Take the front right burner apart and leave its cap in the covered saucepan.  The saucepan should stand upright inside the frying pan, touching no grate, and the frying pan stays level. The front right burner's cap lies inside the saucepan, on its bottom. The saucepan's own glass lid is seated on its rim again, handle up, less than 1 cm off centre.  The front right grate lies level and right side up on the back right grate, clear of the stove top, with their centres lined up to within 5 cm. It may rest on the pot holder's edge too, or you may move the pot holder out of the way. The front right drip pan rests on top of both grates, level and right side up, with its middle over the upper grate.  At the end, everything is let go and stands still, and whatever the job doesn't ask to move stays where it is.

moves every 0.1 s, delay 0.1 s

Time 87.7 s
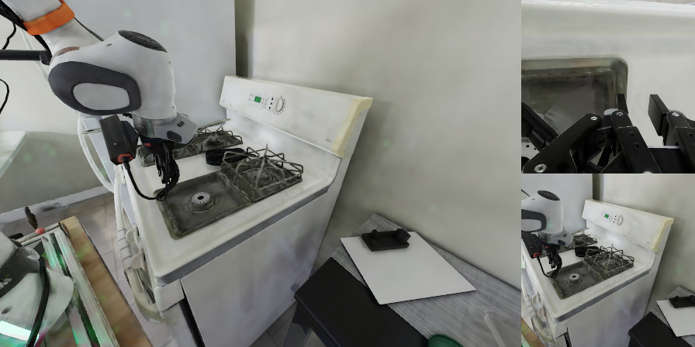C532 R432579365477595520443470576027e400437281

R502509502
R503509502
R503509502
R503507502
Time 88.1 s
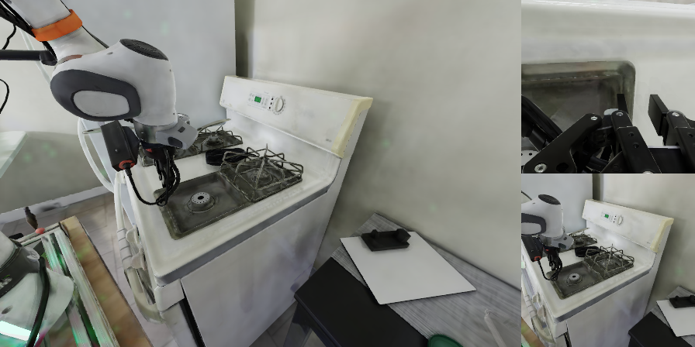C532 R432582364477595520442470576027e402437283

R503504503
R502501504
R502499505
R502498505
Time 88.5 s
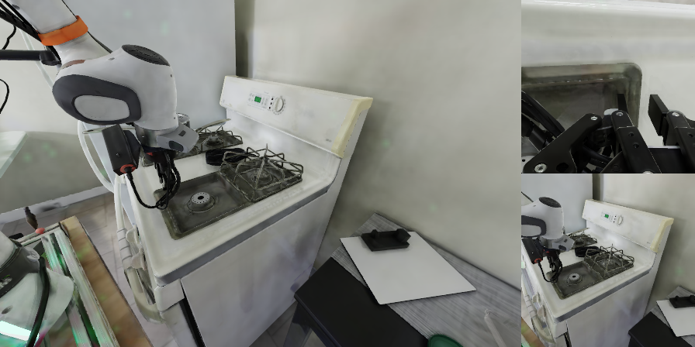C532 R433584363477595520442470576027e403437285

R502498505
R502498505
R502498505
R502498505
R502498505
R502498505
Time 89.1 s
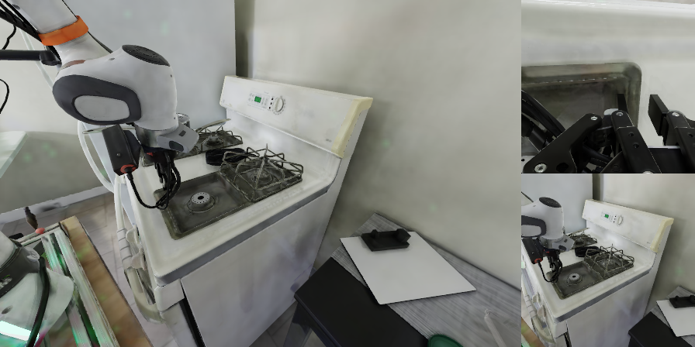C532 R433584364477595520442470576027e403437285

R502499504
R501499503
hold
hold
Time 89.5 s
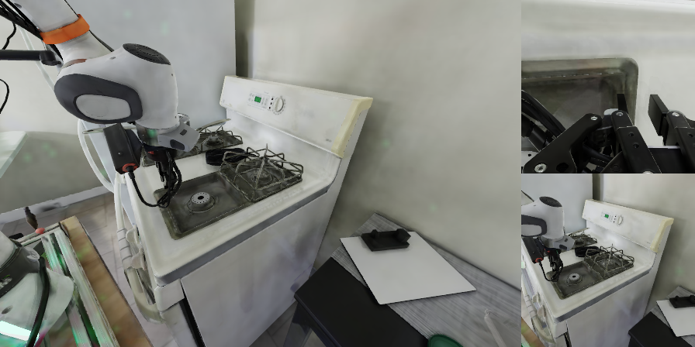C532 R433583365477595521442469576027e403437285

hold
R500504500
R500507500
R500508500
R501510499
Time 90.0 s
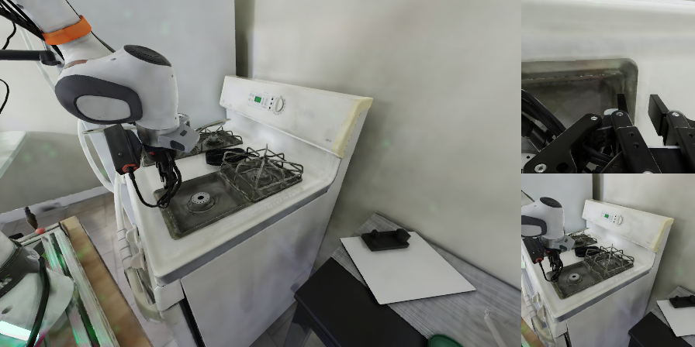C532 R433583365477595521443469576027e403437285

R501511500
R501510500
R501508500
R502507500
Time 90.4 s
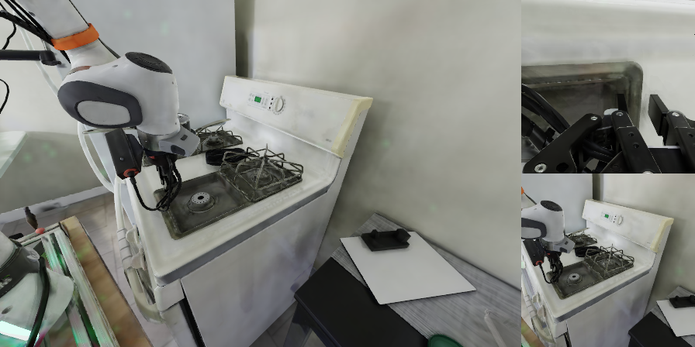C532 R432586365476595521443469576027e405437289

R502506500
R502506500
R501506500
R501506501
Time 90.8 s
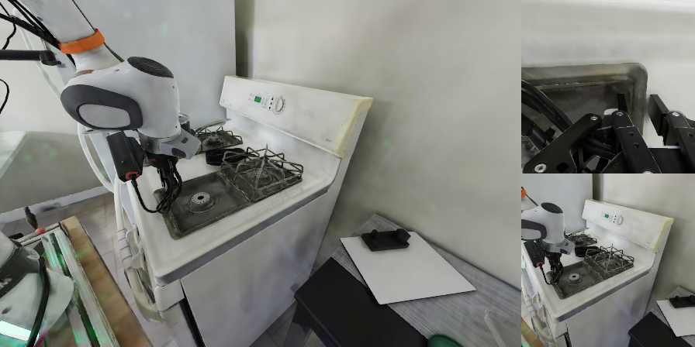C532 R433588364476595521443469576027e405437291

R501506501
R502506500
R501507499
R501508498
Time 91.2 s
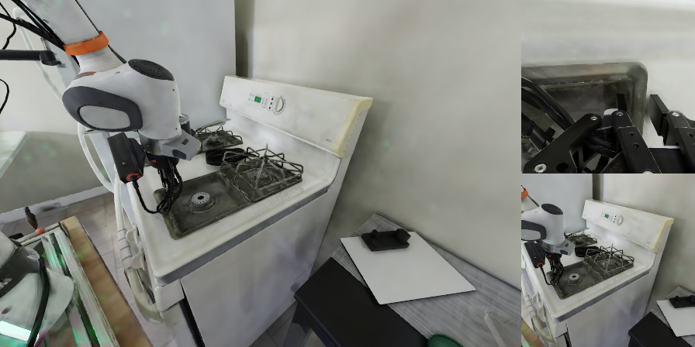C532 R433589365476595522443468576028e406437293

R500500500500500500500
hold
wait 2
R500500500500500500494
R500500500500500500494
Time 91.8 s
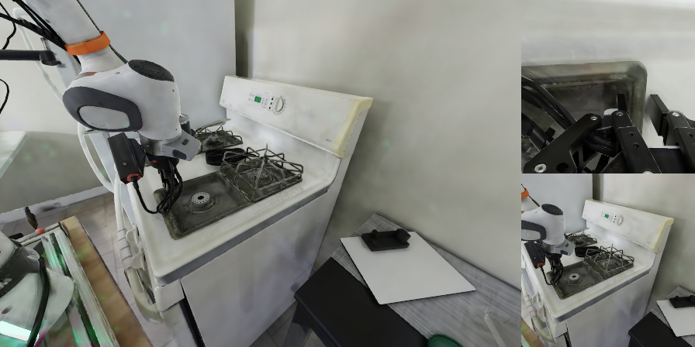C532 R433589365476594522443468575027e406437293

R500500499500500500491
R500501498
R500501498499500500493
R499500497
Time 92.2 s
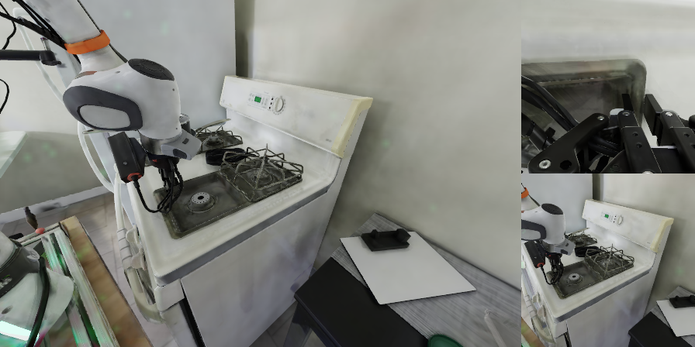C532 R433588366476594523443467575017e406437293

R498499497499500500495
R498498496
R498498496499500500486
R497498497499500500488
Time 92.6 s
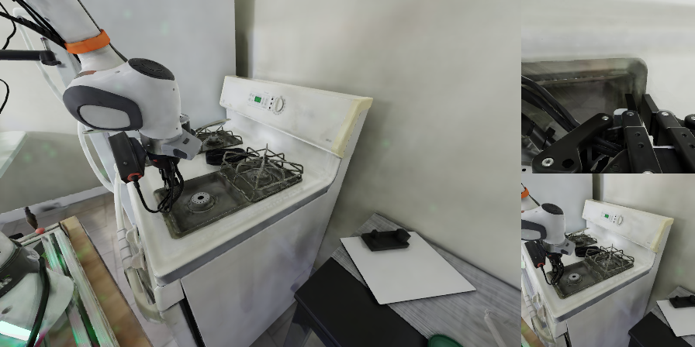C532 R433588366476594523443467575012e406437292

R497498497499500500489
R497498497499500500489
R497498497
R497498497
R497498497
R497498497
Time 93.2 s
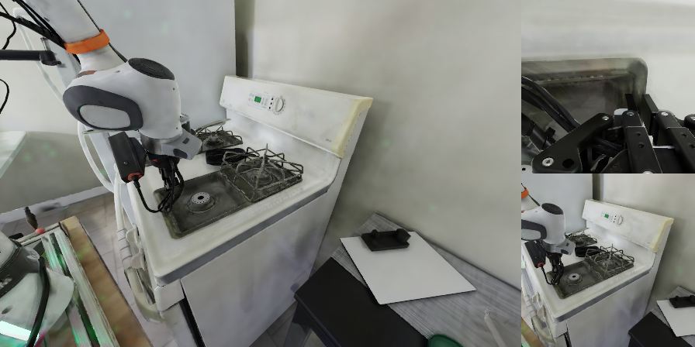C532 R433588366477595523443468575012e406437292

R497498497
R497498497
R497498497
R497498498
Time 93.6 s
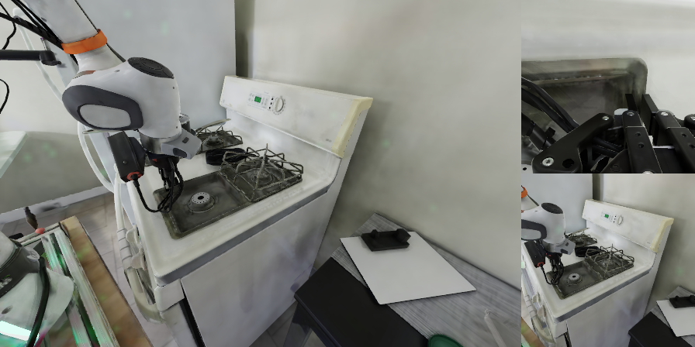C532 R433588365477595522442468575012e406437292

R498499499
R498499499
R498500500
R498500500
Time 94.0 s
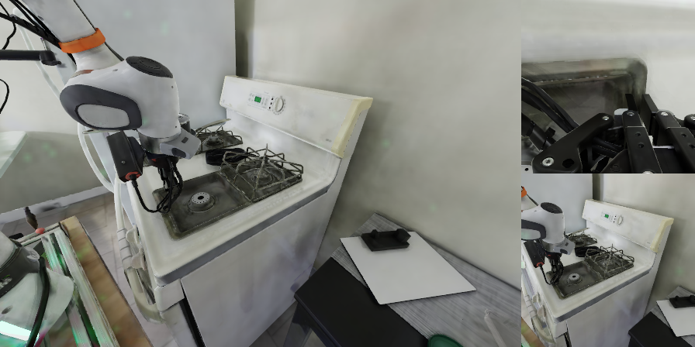C532 R433588365477595522443468576012e405437291

R498500500
R498500500
R498500500
R498500500
R498500500
R499495499498499503490
R499489499496499505490
R499484499495499506490
R499481500494499507490
R499481500494499508490
